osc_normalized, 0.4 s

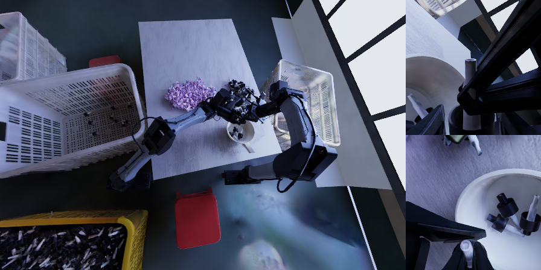R 309 -303 154, 13 39 -91, -41 -82 -41, 8. L 294 -287 137, -30 -91 -28, -55 -7 83, 45. Camera 31 -11 745, 29 -10 -95, -3 -100 9

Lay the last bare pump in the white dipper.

[-0.002, -0.004, -0.045, -0.138, -0.030, 0.186, 1.00, 0.054, 0.280, 0.038, 0.018, -0.007, 0.028, -0.04]
